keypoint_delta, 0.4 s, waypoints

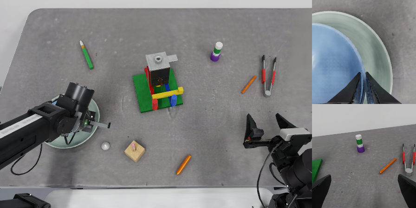R 297 571 254, -13 22 97, 98 16 9, 84. L -218 660 290, -7 90 44, 97 16 -17, 4. Camera 713, 0 89 46, 100 0 0

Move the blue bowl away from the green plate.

R500500500 L500478500497500499505502497
